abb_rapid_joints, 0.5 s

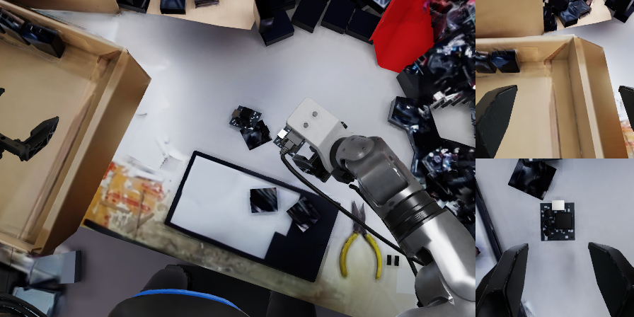R joints -56 -50 55 8 46 43 24, 311 -111 53, 26 41 -87, 83 -55 -2, 48. L joints -19 56 34 -22 -15 79 -57, 291 271 204, 72 -34 -60, -37 -92 7, 82. Camera 129 -21 888, 18 2 -98, 10 -99 0
T_ROB_R: MoveAbsJ [-56.1,-49.8,55.3,8.1,46.1,43.1,24.4], vmax, fine, tool0;
T_ROB_R: g_MoveTo 47.9;
T_ROB_L: MoveAbsJ [-18.8,56.4,34.4,-22.0,-14.6,78.9,-57.2], vmax, fine, tool0;
T_ROB_L: g_MoveTo 81.7;

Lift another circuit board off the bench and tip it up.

T_ROB_R: MoveAbsJ [-57.1,-46.0,56.6,13.7,43.8,40.7,25.8], vmax, fine, tool0;
T_ROB_R: g_MoveTo 46.9;
T_ROB_L: MoveAbsJ [-17.8,54.6,34.6,-23.0,-15.0,77.1,-57.9], vmax, fine, tool0;
T_ROB_L: g_MoveTo 81.8;
